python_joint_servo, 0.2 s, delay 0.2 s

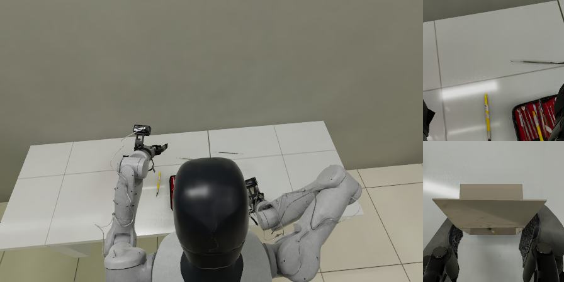R joints 24 -44 -75 -129 39 38 -46, 367 -210 52, 75 20 -63, 26 -97 0, 57. L joints 54 -69 -82 -113 65 8 -79, 556 231 280, 81 -14 -57, -18 -98 -1, 120. Camera -101 -14 1234, 56 -2 -83, -9 -100 -3
right.servo_j([0.426, -0.776, -1.308, -2.259, 0.684, 0.658, -0.798])
right.gripper.move(0.057)
left.servo_j([0.949, -1.209, -1.425, -1.976, 1.134, 0.147, -1.386])
left.gripper.move(0.120)

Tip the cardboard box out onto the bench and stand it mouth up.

right.servo_j([0.155, -0.725, -1.266, -2.175, 0.583, 0.680, -1.130])
right.gripper.move(0.055)
